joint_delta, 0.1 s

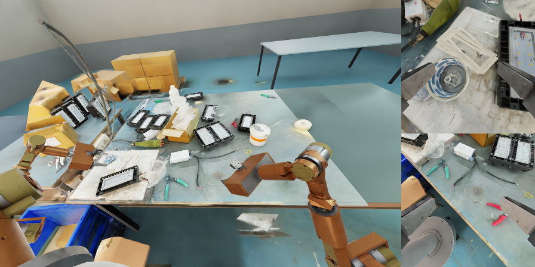R joints 153 -100 -105 -106 26 107 -6, 513 37 215, 32 55 -77, 87 -49 0, 83. L joints 81 57 -136 -85 -74 89 66, 496 769 110, 46 -46 -76, -73 -69 -3, 80. Base. Head 19 43. Camera 206 15 705, 69 29 -66, 30 -95 -10

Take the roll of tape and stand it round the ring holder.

R500500500500500500500501 L513482478484481519486504 B500500500 E500500
